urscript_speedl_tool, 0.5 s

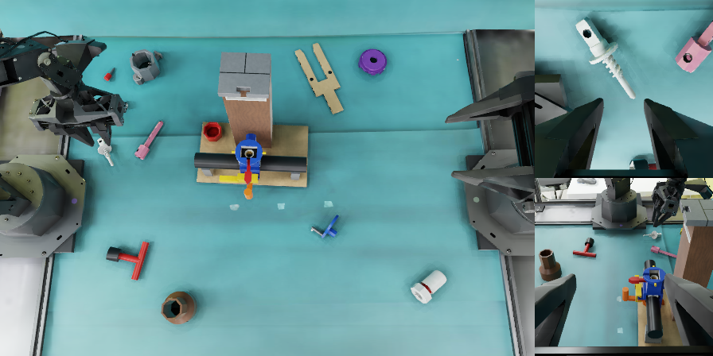R 210 437 156, -98 18 1, 1 0 100, 60. L -335 711 273, 7 97 -24, 100 -6 3, 27. Camera 784, -2 96 26, 100 2 0

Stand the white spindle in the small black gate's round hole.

speedl(in_tool([0.000, 0.000, 0.000, 0.00, 0.00, 0.00]), a=5) # right
rq_move(26) # right
speedl(in_tool([0.059, -0.043, 0.019, -0.16, -0.07, -0.90]), a=5) # left
rq_move(147) # left
